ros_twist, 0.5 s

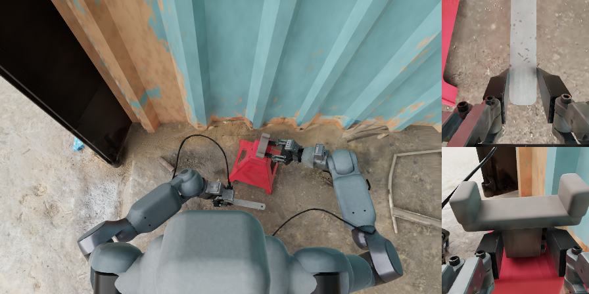R 441 -157 271, 28 90 -34, 95 -30 -1, 39. L 268 -49 78, -8 -53 -84, -99 14 1, 27. Camera 46 -10 1537, 30 1 -95, 1 -100 0

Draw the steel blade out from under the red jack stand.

right_twist: {linear: {x: 0.000, y: 0.001, z: -0.007}, angular: {x: 0.00, y: -0.01, z: 0.01}}
right_gripper: {position: 0.071}
left_twist: {linear: {x: 0.000, y: 0.001, z: 0.001}, angular: {x: 0.00, y: 0.00, z: 0.00}}
left_gripper: {position: 0.000}
